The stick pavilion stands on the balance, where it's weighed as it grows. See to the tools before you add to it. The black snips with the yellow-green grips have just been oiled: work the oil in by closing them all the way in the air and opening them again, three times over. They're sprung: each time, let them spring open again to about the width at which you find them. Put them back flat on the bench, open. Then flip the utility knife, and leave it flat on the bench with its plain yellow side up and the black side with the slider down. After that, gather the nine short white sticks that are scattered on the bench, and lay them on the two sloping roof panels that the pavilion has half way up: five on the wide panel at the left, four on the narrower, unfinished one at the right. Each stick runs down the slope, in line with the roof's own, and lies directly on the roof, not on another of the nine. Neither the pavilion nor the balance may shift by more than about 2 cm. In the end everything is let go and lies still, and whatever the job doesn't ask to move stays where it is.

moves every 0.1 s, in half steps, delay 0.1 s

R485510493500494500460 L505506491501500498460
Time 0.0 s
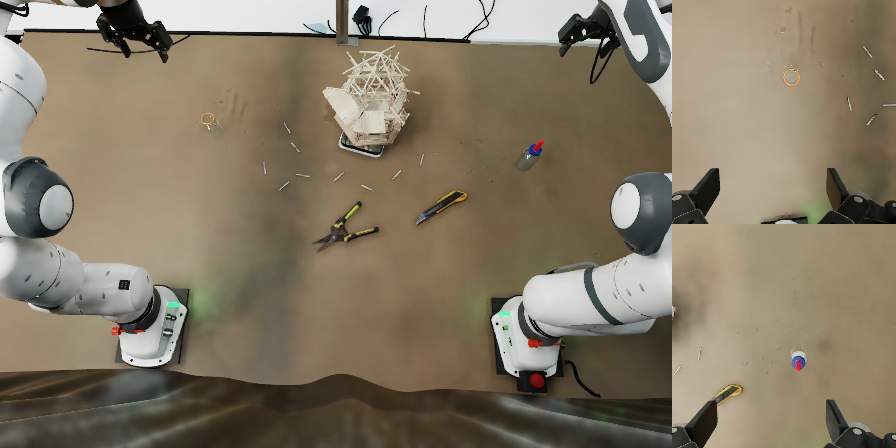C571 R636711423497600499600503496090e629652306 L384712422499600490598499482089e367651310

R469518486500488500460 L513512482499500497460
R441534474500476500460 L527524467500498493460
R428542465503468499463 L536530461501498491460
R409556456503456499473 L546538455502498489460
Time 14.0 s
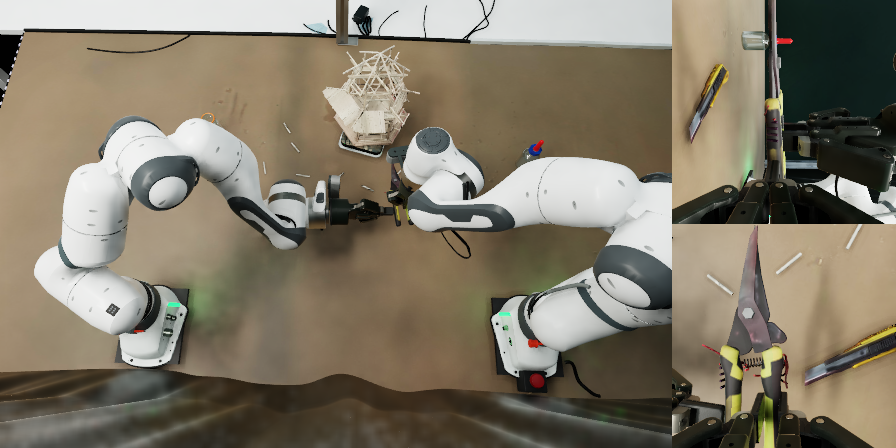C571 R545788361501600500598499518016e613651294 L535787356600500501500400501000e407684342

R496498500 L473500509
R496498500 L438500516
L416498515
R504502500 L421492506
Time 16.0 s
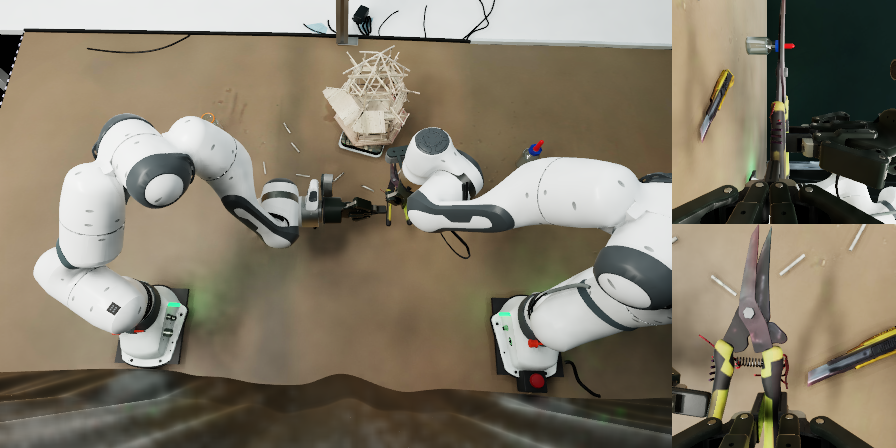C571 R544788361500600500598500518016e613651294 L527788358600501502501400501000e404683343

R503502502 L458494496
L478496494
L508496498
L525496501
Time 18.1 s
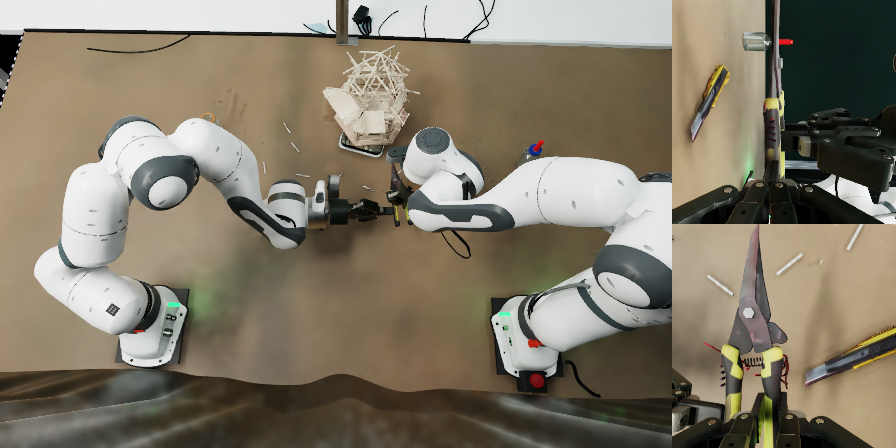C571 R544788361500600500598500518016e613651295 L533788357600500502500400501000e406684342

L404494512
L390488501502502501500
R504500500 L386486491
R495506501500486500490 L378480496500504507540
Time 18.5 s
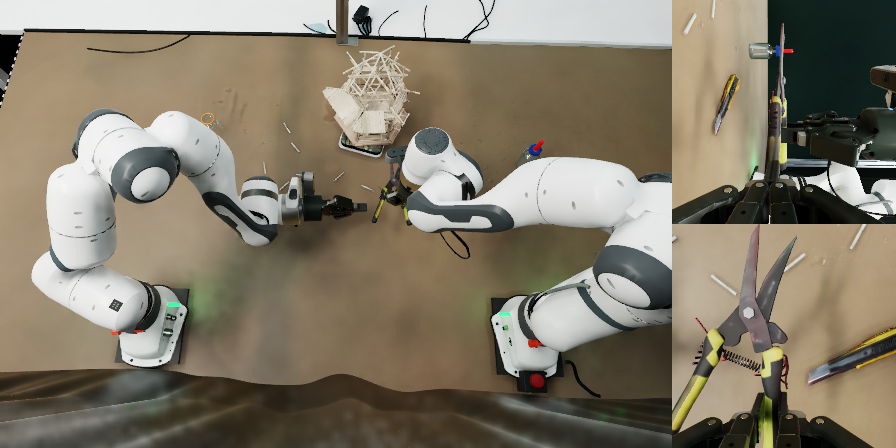C571 R544788361500600500598500518016e613651295 L514788359600501502501400500000e397677342

R483510501500472500490 L373476509500506512540
R464520501500452500490 L373470521500508516540
R456526503500436500490 L375472520500508516540
R452530506500422500490 L377472521500508516540
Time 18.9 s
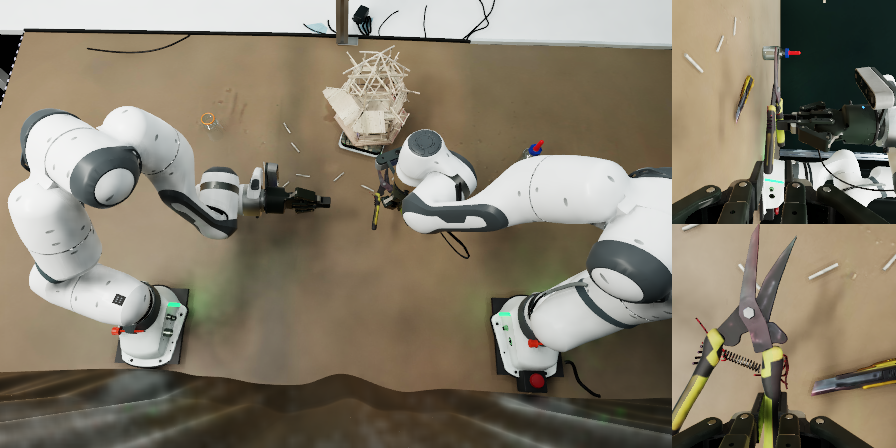C571 R540790360500600500592500539016e611652297 L491784361600509499509400500021e386666335

R454530507500412500490 L378472524500508516532
R453528504500410500490 L398474525502506513523
R456528503500410500490 L420478519502504508514
R457528505500410500490 L453488509500504504505
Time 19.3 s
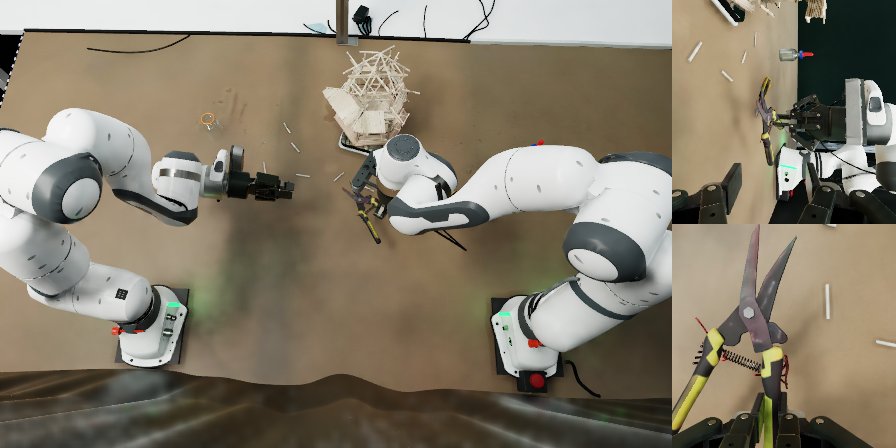C571 R530796361500600500543500590016e604656306 L464778368598520495520402499060e375656322

R457530505498410499490 L469490505
R456532503497410501490 L488494500
R456534503500410500490 L497498498
R450540505500410500490
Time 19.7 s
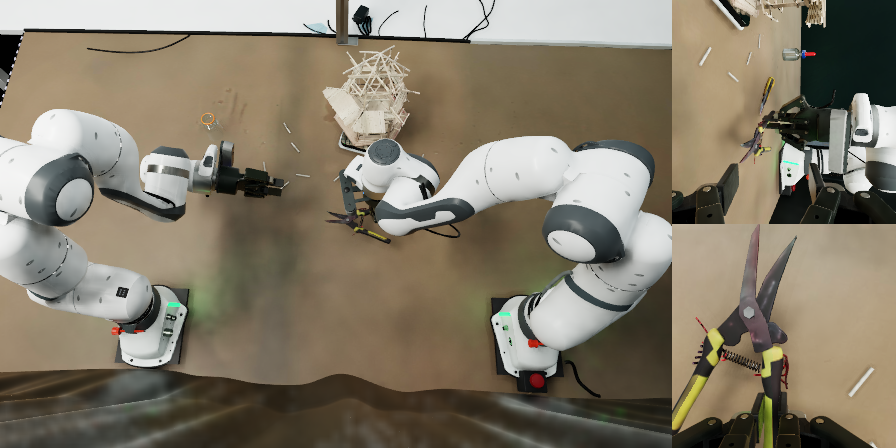C571 R521802361500600500475500597016e599661315 L459777369597522494522402499063e373655320

R444548503500410500490
R447554505497450501490
R459554506500490500490
R475540503
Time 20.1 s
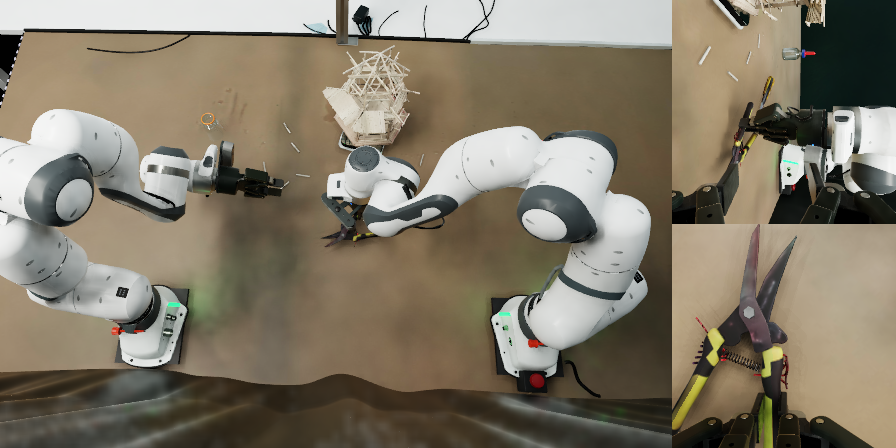C571 R511812361500600499434500575016e593669324 L459776369597522493522402498063e373655320

R487530499
R498516503
R498514503
R499512502500500500524
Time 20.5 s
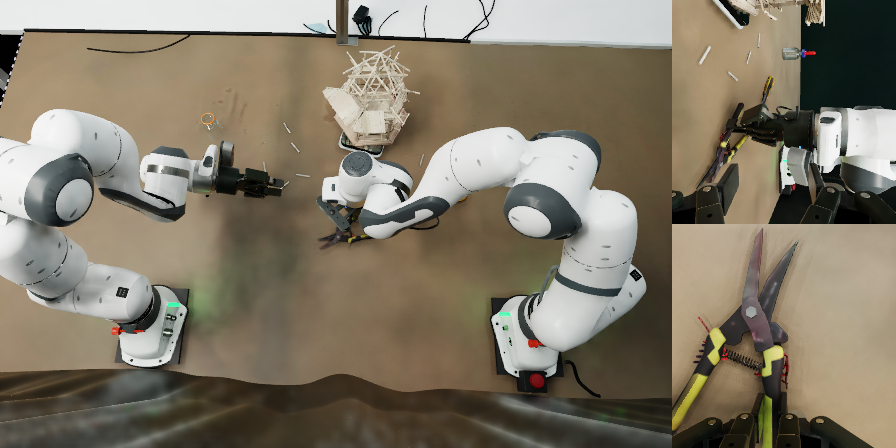C571 R508816361500600500434500575016e589672326 L459776369597522493522402498063e373655320

R499512502500500500524
R499512502500500500524
R499508502500500500515
R503486502500500500506
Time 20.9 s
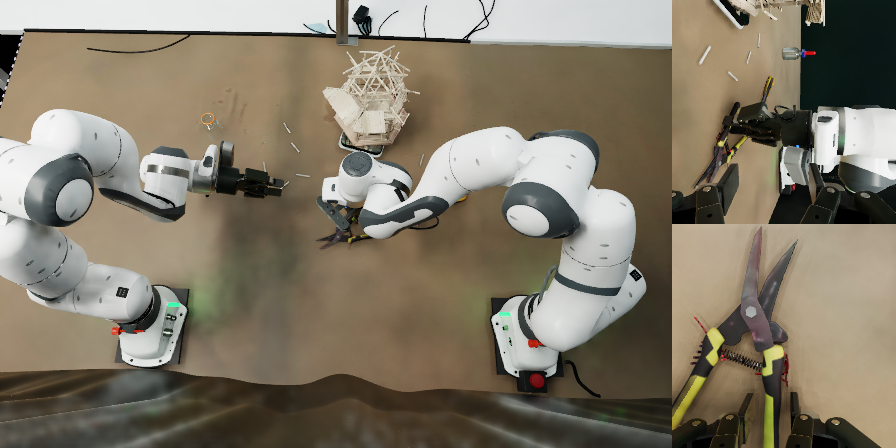C571 R508817362500600500434500575037e589673327 L459776369597522493522402498063e373655319

R508470502
R536446503
R559436503
R592438511498502499522
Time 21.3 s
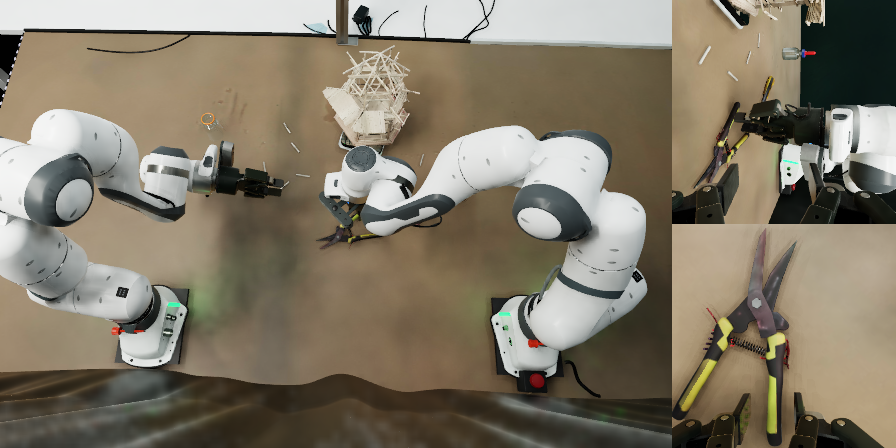C571 R510811363500600500434500575040e592670325 L459776369597522493522402498063e373655319

R606448515497506501522
R617462515497508501519
R619470516499510502509
R617482515499510502500
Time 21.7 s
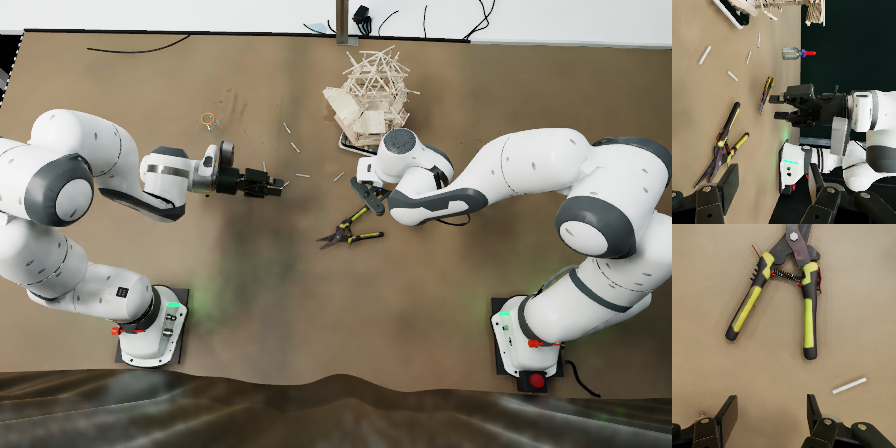C571 R534799367501600500438500579062e606658313 L459776369597522493522402498063e373655319

R618488518499510502500
R620500519500510500500
R620506519500508500500
R616522517500506500500
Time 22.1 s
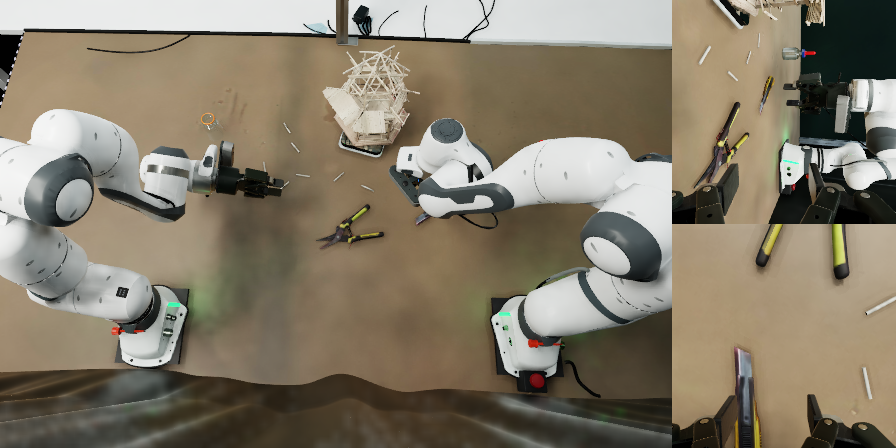C571 R559797372501600500445501583063e613653304 L459776369597522493522402498063e373655319

R615530519501506503500
R585544514
R558552509
R521544504
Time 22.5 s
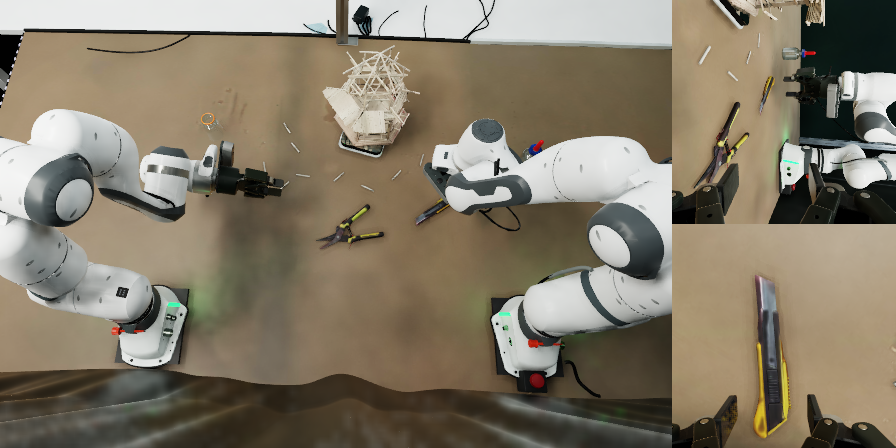C571 R580804376500600500448500585063e617652305 L459776369597522493522402498063e373655319

R514532504
R504512500
R499504497
hold
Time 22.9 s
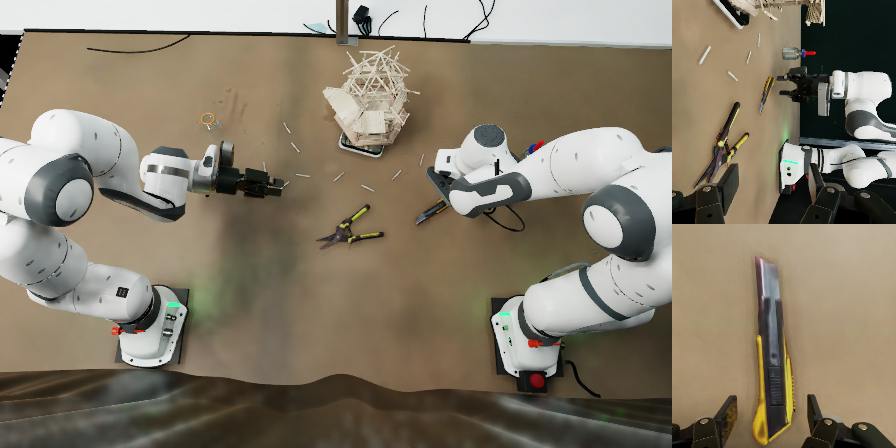C571 R582809376500600500447500585063e617654311 L459776369597522493522402498063e373655319

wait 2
R502520501498498499500
R503538502498496499500
R501546505
R501538505
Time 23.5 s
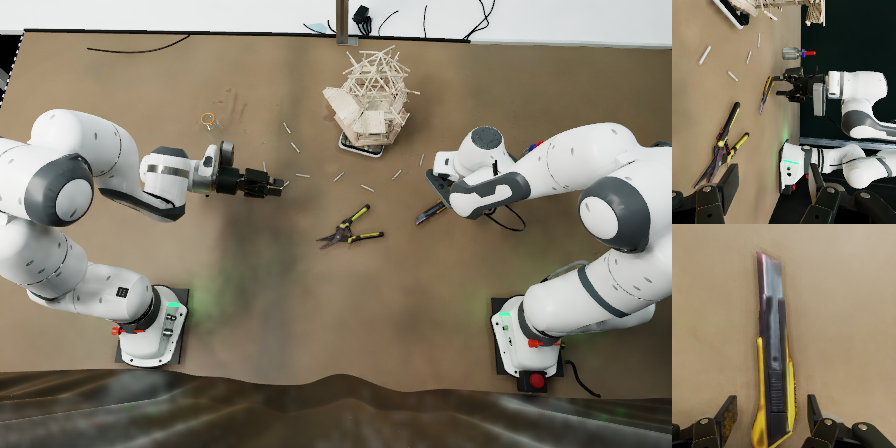C571 R582814376500600499446501584063e617656315 L459776369597522493522402498063e373655319

R499520502
R498510499
R499506502500500500460
R501504503500500500460
